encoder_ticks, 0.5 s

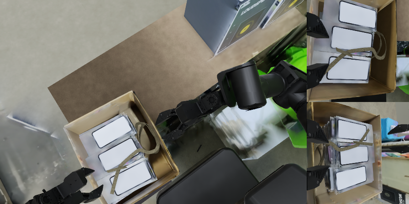R joints -54 -30 42 -127 -60 82 17, 383 77 359, 10 68 -72, 99 -15 0, 47. L joints 46 88 50 -107 25 14 -83, 372 372 346, 2 -43 -90, -100 0 -2, 53. Camera 287 183 1262, 21 -15 -97, -57 -82 0
1439,1707,2520,602,1363,2985,2242,47,2566,3047,2618,832,2333,2212,1099,53

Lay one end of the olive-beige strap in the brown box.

1329,1765,2680,715,1400,2890,2291,41,2613,3185,2581,809,2343,2181,1169,47
